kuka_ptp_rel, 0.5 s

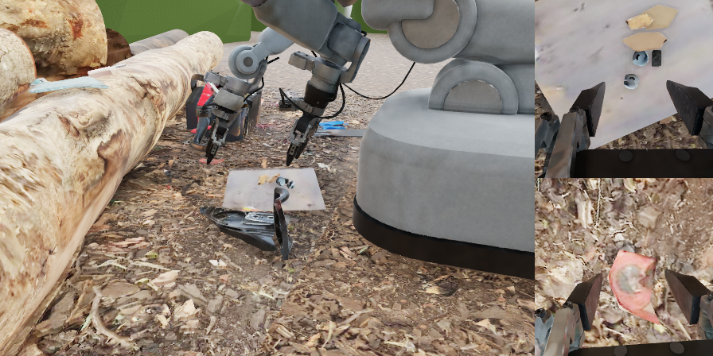R joints -20 57 -53 64 68 -32 6, 523 -157 26, 32 21 -92, 50 -86 -3, 63. L joints 7 -78 98 -106 -119 -31 -73, 225 -17 98, 34 -2 -94, -5 -100 0, 60. Camera -86 1045 444, 31 -89 -34, -94 -33 0

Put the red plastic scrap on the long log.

R: PTP_REL {A1 1.01, A2 0.00, A3 -1.98, A4 -0.25, A5 1.47, A6 0.94, A7 0.23}
R: GRIP(58.0)
L: GRIP(60.3)
